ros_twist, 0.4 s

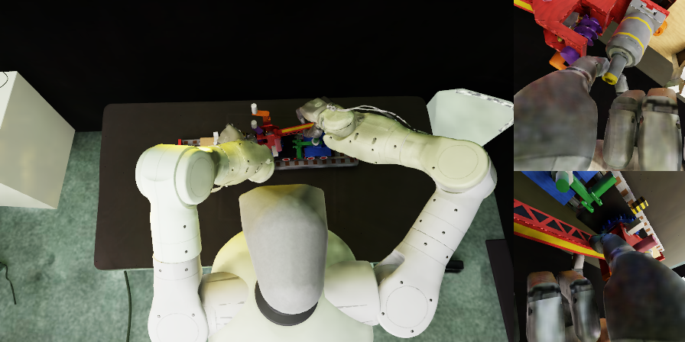R 516 -115 184, 3 17 -98, -100 -7 -4, 17, tips -30 -84 196, -26 -104 196, -15 -76 99, 4 -80 92, 22 -87 79. L 501 75 191, 40 -32 -86, 45 88 -12, 16, tips -31 91 192, -30 114 191, -12 79 97, 5 80 91, 24 86 80. Camera 3 52 1301, 32 -1 -95, -7 -100 -1

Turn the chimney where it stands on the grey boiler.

right_twist: {linear: {x: -0.003, y: -0.008, z: 0.006}, angular: {x: 0.00, y: 0.00, z: 0.00}}
right_gripper: {position: 0.032}
right_thumb: {thumb_x: -0.007, thumb_y: 0.016, thumb_z: 0.008}
right_index: {index_x: -0.006, index_y: -0.016, index_z: 0.007}
right_middle: {middle_x: 0.000, middle_y: 0.000, middle_z: 0.000}
right_ring: {ring_x: 0.000, ring_y: 0.000, ring_z: 0.000}
right_little: {little_x: 0.000, little_y: 0.000, little_z: 0.000}
left_twist: {linear: {x: -0.008, y: 0.002, z: 0.005}, angular: {x: 0.00, y: 0.00, z: 0.00}}
left_gripper: {position: 0.030}
left_thumb: {thumb_x: -0.008, thumb_y: -0.014, thumb_z: 0.007}
left_index: {index_x: -0.005, index_y: 0.015, index_z: 0.007}
left_middle: {middle_x: 0.000, middle_y: 0.000, middle_z: 0.000}
left_ring: {ring_x: 0.000, ring_y: 0.000, ring_z: 0.000}
left_little: {little_x: 0.000, little_y: 0.000, little_z: 0.000}
